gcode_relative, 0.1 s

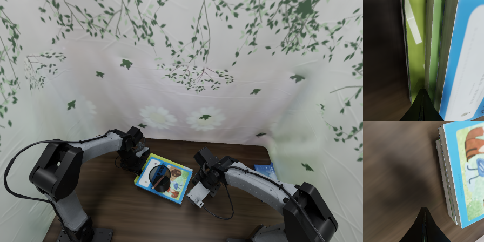R 199 -111 73, 8 26 -96, 54 80 26, 0. L 265 165 42, -11 -26 -96, -31 -91 28, 0. Camera -112 -33 826, 68 2 -73, 6 -100 3

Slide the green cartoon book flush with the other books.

T1 G91 G1 X-1.7 Y1.4 Z-1.3 A-0.1 B0.1 C0.5 S0.0
T2 G91 G1 X-0.5 Y0.4 Z0.3 A0.1 B-0.1 C0.0 S0.0
